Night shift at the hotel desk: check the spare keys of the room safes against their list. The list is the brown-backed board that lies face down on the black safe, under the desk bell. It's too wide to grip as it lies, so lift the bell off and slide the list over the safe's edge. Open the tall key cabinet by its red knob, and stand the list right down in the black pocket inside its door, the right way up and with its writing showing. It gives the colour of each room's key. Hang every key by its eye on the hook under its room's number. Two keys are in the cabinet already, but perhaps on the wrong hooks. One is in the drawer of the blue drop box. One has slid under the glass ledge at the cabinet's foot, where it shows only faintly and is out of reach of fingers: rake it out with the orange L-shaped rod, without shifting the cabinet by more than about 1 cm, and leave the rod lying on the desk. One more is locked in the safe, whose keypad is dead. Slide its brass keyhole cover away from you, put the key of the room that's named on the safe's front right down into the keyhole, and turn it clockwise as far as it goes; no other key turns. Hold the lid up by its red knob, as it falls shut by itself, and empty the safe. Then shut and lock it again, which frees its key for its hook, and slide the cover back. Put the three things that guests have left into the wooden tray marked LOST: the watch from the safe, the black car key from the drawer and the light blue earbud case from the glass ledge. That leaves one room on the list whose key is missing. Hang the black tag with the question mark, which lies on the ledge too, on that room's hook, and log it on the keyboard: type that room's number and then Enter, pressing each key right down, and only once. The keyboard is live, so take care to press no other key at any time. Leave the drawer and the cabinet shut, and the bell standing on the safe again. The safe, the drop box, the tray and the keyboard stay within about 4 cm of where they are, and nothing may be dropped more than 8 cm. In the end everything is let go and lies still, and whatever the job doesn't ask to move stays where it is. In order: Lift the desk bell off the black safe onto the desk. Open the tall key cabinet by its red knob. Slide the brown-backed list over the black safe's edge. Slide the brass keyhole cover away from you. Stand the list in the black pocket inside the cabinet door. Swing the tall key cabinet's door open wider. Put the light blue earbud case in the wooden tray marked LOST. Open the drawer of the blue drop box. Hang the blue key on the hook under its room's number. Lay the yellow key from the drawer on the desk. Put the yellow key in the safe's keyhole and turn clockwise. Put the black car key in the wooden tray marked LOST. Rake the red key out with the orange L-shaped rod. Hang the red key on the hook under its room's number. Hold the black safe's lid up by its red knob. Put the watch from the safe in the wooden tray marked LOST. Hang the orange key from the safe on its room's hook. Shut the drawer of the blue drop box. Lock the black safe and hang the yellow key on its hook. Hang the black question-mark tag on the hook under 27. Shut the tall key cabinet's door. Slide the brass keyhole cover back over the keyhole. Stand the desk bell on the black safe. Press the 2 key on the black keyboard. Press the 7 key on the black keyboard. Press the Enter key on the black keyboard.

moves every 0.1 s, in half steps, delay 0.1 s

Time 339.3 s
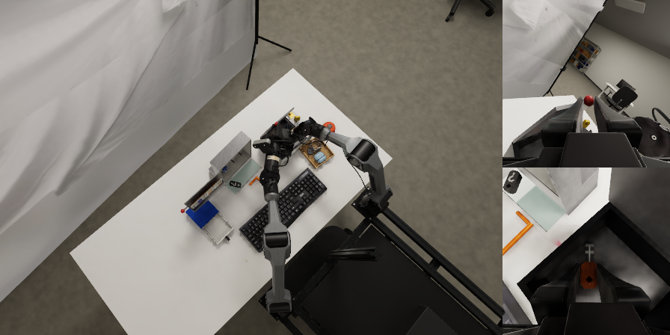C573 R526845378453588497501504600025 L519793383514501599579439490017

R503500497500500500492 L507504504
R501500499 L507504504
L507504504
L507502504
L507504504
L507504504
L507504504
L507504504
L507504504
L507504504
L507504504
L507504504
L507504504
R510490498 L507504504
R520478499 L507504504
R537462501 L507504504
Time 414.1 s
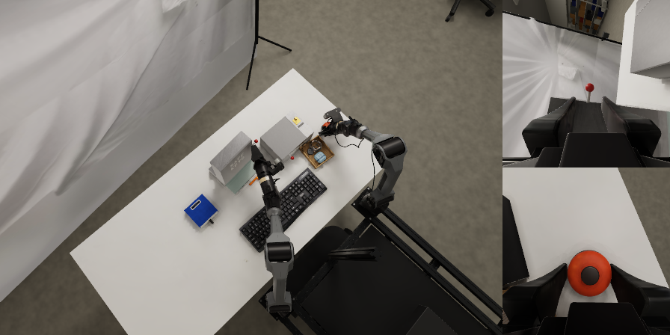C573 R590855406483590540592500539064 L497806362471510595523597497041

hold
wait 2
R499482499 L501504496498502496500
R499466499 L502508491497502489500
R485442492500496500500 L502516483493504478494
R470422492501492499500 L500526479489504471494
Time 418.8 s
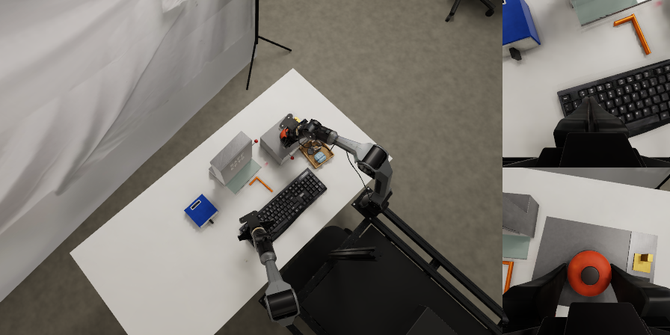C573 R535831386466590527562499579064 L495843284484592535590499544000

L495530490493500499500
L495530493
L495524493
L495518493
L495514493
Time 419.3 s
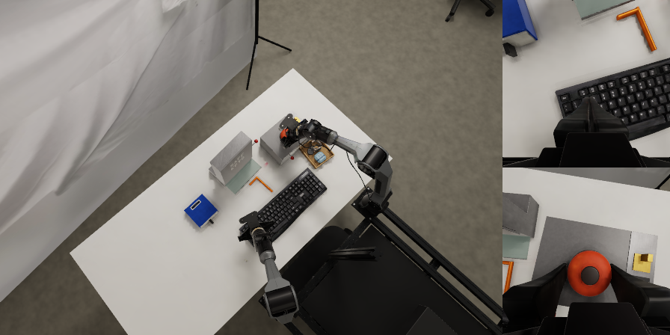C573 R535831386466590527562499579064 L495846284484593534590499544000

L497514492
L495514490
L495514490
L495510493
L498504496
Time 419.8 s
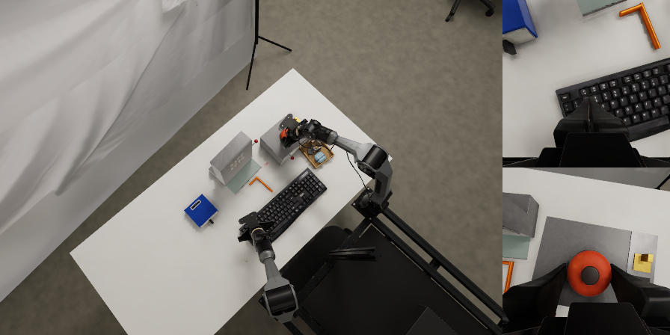C573 R534831386466590527562499579064 L494847283484593532589499545000

hold
hold
hold
R500502500500498500519 L500508500
R500502500500500500519 L499514499
R501498501501500501511 L499518501
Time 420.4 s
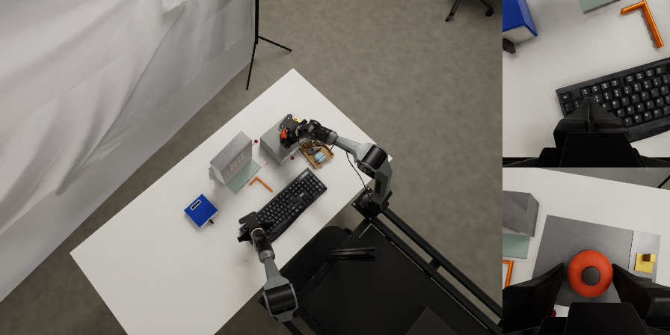C573 R534832385467591526561499579076 L494848283485594532589500545000

R502488507 L497516503
R500486508 L499510504
R499484507 L499506504
R497486506 L500508503
R497490506 L500512503
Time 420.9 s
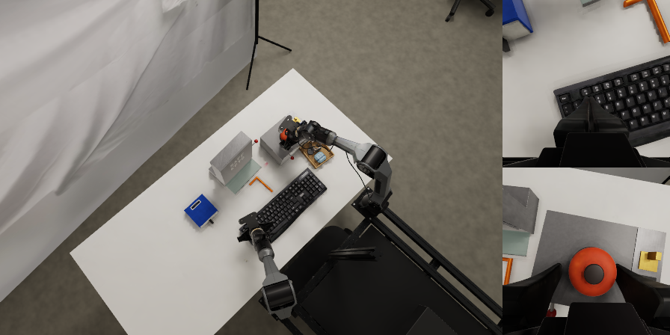C573 R535833385467591525560499580082 L494851283485594531590500544000

R503474503 L499514501
R507458498 L500514503
R520438493 L500512503
R529424492 L500510503
R528432493 L500510500
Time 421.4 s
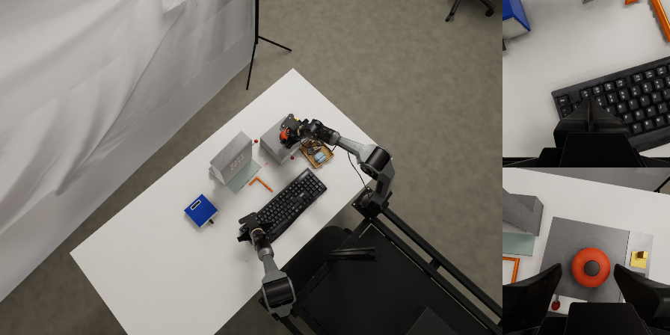C573 R536826384466590526561499580082 L494853283484593532590500544000

R545446489 L501512499
R560456487 L503512497
R577462484 L503512494
R559478486 L503512494
R560480484497498494500 L503512494
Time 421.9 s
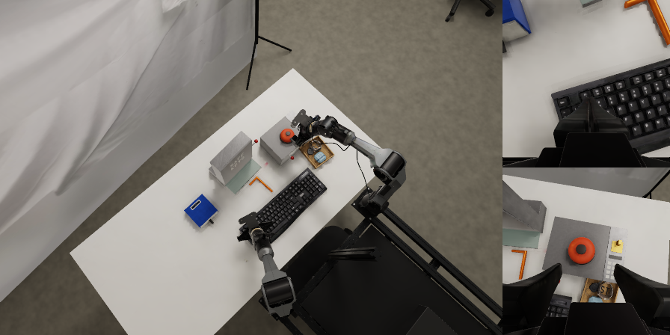C573 R546814383465589528561499579082 L493853284484593533590500544000

R567478483497498494500 L503512494
R576474482 L503512494
R569476484 L503512494
R557480485 L503512494
R536492487 L503512494
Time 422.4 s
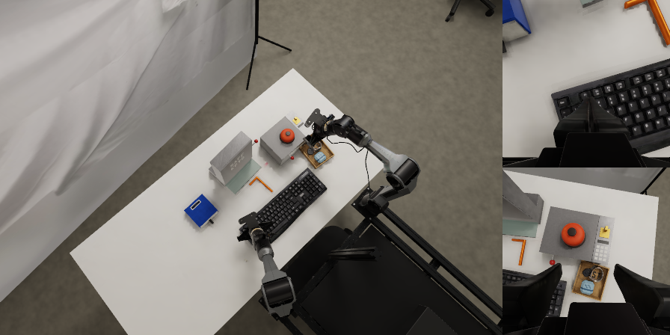C573 R559808380466590528561499579082 L493853284484593533590500544000

R519500491 L503512494
R508504494 L503500494
R504504496 L503490494
R504504496 L503478494
R503504497 L503466494
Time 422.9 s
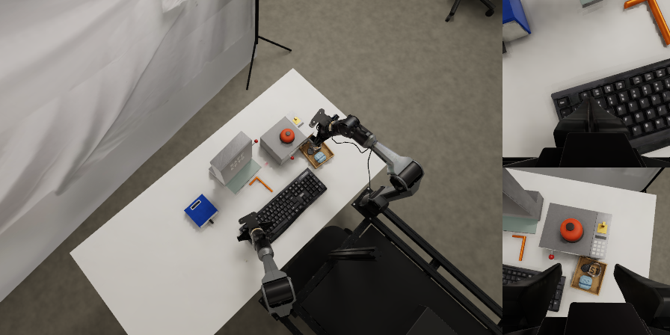C573 R562807379466590527561499579082 L493853284484593533590500544000

L522464515
L539466538
L557470557
L558476558
L549484547
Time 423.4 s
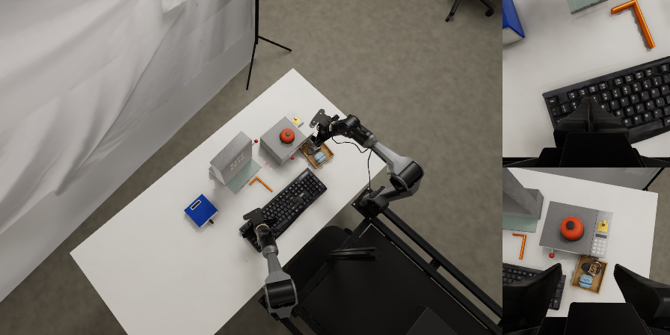C573 R563807379467590526560499580082 L500848288485594531590500544000

L540488539
L534488534
L531486531
L527486527
L522488523503500500500
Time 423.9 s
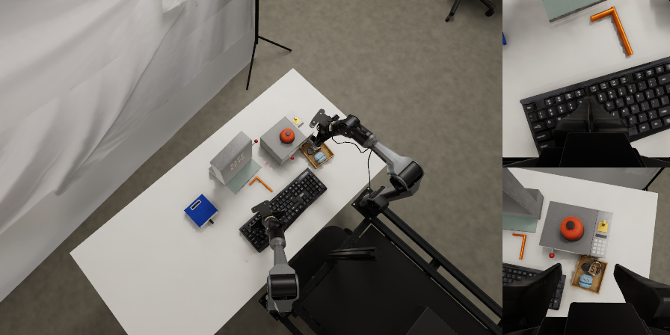C573 R563807379467590526560499580082 L507848295484594531590500544000

L518488519
L512488514
L509494514
L509498514
L509502514
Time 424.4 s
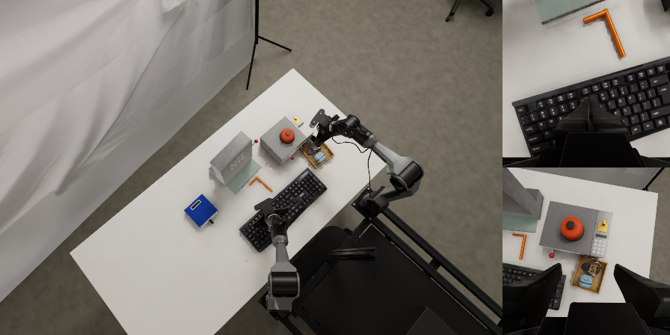C573 R563807379467590526560499580082 L510848297484594531590500544000

L509500514
L508494515
L508488515
L508486515
L506486517
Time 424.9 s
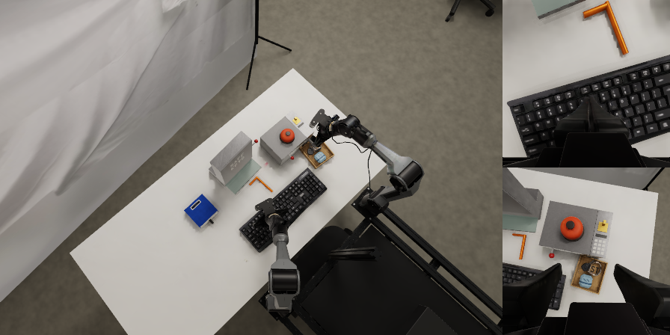C573 R563807379467590526560499580082 L510850297484594530590501545000

L505486515
L505488513
L503492508
L502494504
L500496503
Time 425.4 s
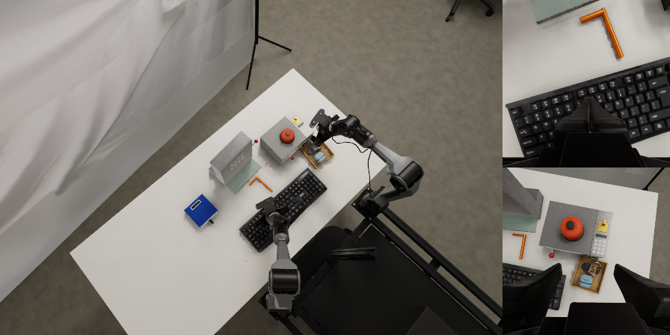C573 R563807379467591526560499580082 L511849299484594531590500544000

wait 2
L501504501
L503510503
L501510501
L501512499
L500518497
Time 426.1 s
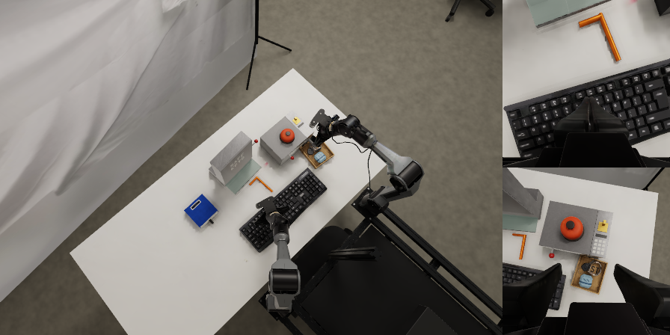C573 R563807379467591526560499580082 L511849300484593533590499544000

L500524494
L500526494
L500528492
L499528489
L499526489
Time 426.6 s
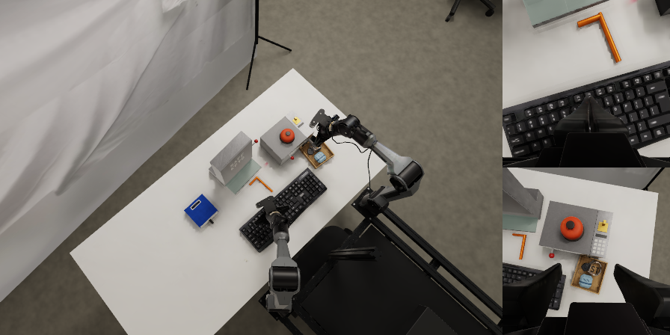C573 R563807379467591526560499580082 L511851301484593534590499544000

L499524489494500500500
L501520487494500500500
L499518486494500500500
L499518486493500499500
L499518486493500499500
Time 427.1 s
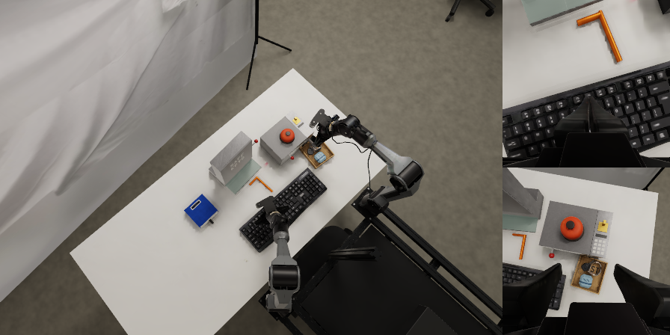C573 R563807379467591526560499580082 L511852301484592535590499544000

L499518486493500499500
L499518486494500500500
L499516486
L498500487
L499486489
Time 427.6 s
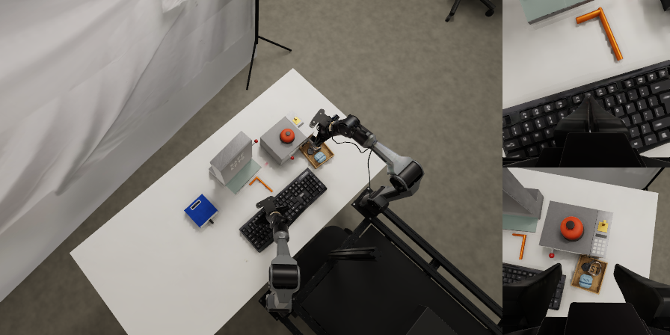C573 R563807379467591526560499580082 L512853301484593534590499544000

L499474489
L500462492
L523462510
L545466530
L566472546
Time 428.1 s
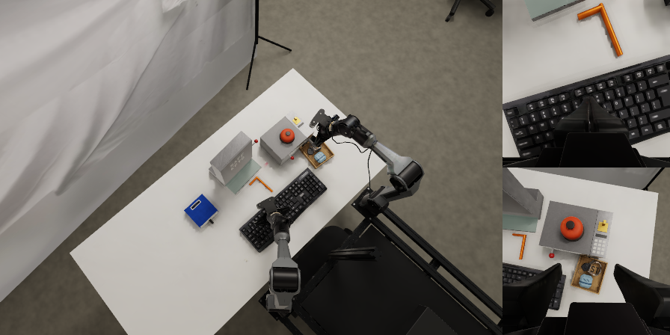C573 R563807379467591526560499580082 L513850299484594531590501544000

L575480549
L558486537
L556486537
L554486538
L550486537
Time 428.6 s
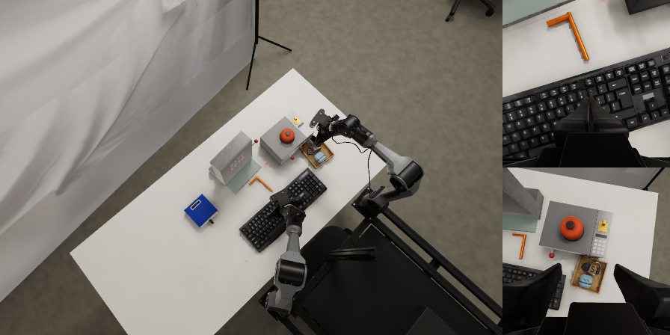C573 R563807379467591526560499580082 L527848308485594532590499544000

L544484532
L537484528
L532486524
L527486521
L521486519
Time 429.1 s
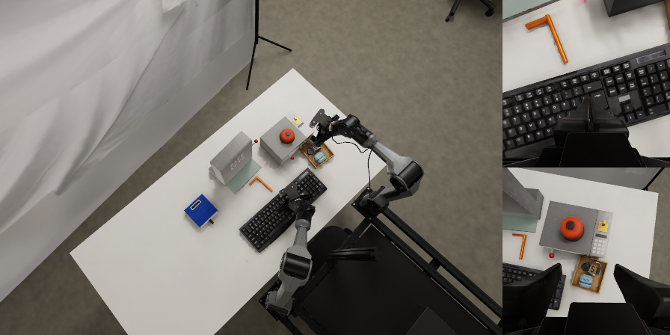C573 R563807379467591526560499580082 L537848313485594532590500544000

L516486518
L510486512
L509490511
L508496512
L508500512
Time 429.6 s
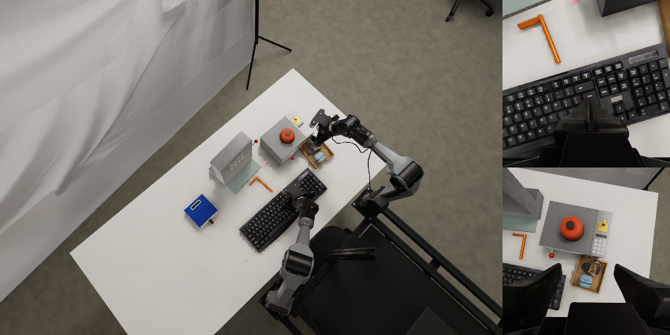C573 R563807379467591526560499580082 L540848315485594531590500544000

L508498512
L503492511
L502488510
L502484510
L502484510
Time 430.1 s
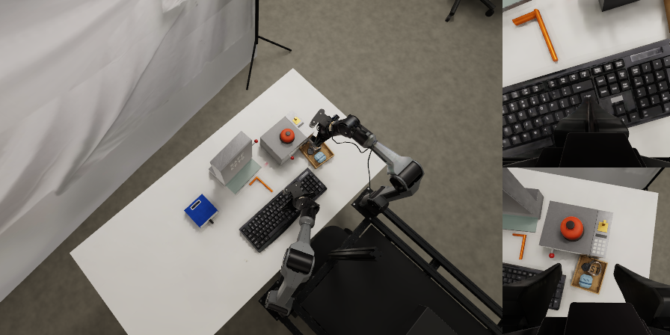C573 R563807379467591526560499580082 L540850315484594530590501544000

L501486511
L500488508
L499492504
L500496500
hold
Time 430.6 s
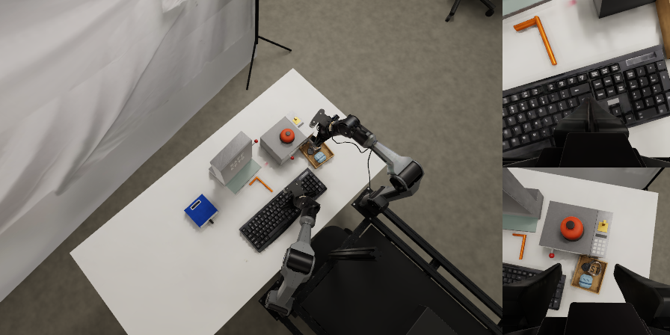C573 R563807379467591526560499580082 L541849316484593532590500544000

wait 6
L499504499
L499512499
L499512499
L497514494
L498520496
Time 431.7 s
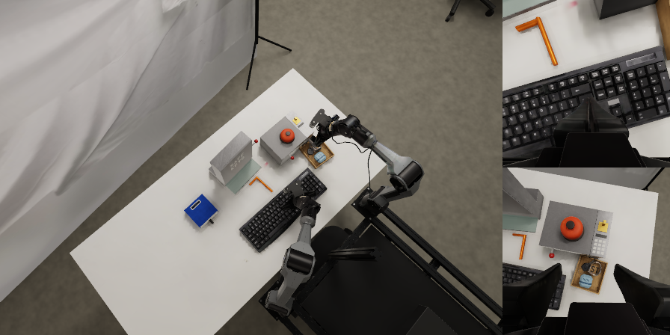C573 R563807379467591526560499580082 L540849316483593533590501544000

L498524496
L500526497
L500530497
L500530497
L500528497
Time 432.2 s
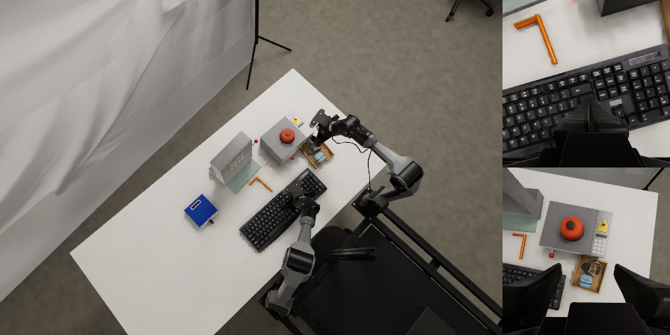C573 R563807379467591526560499580082 L540851316483593533589501545000

L500524497
L500522497
L500520497
L500518497
L500516497
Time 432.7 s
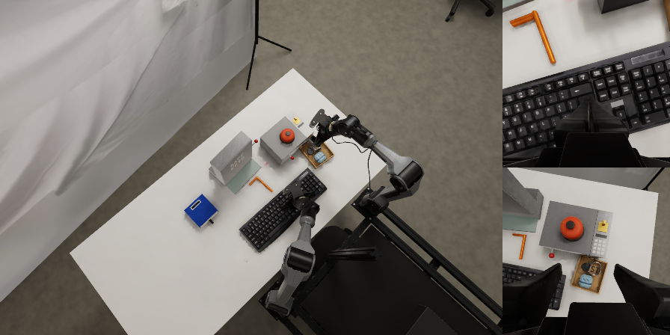C573 R563807379467591526560499580082 L540852316483593533590501545000

L500516497
L500514497
L498512496
L498496496
L498482496
